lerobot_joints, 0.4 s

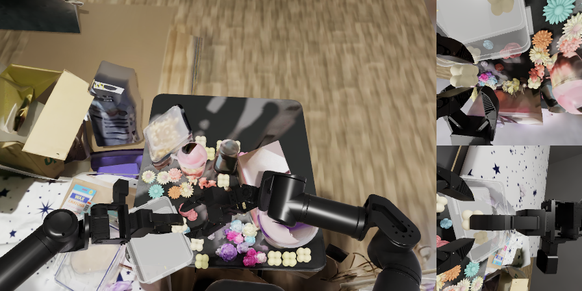R joints -78 -32 88 -107 -56 25 34, 347 150 140, -22 81 -54, 96 27 1, 68. L joints 73 91 59 -121 157 40 19, 344 174 130, 21 -76 -62, 17 -59 79, 44. Camera 59 42 1137, 49 2 -87, 5 -100 1
{"right_j1.pos": -78.0, "right_j2.pos": -31.8, "right_j3.pos": 88.5, "right_j4.pos": -107.3, "right_j5.pos": -55.9, "right_j6.pos": 24.5, "right_j7.pos": 34.5, "right_grip.pos": 72, "left_j1.pos": 73.2, "left_j2.pos": 90.6, "left_j3.pos": 59.5, "left_j4.pos": -121.3, "left_j5.pos": 157.1, "left_j6.pos": 39.7, "left_j7.pos": 18.8, "left_grip.pos": 46}

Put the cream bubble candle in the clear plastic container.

{"right_j1.pos": -77.1, "right_j2.pos": -34.9, "right_j3.pos": 89.9, "right_j4.pos": -110.0, "right_j5.pos": -55.1, "right_j6.pos": 25.3, "right_j7.pos": 33.5, "right_grip.pos": 73, "left_j1.pos": 71.8, "left_j2.pos": 90.6, "left_j3.pos": 60.8, "left_j4.pos": -125.0, "left_j5.pos": 163.3, "left_j6.pos": 33.9, "left_j7.pos": 36.2, "left_grip.pos": 29}
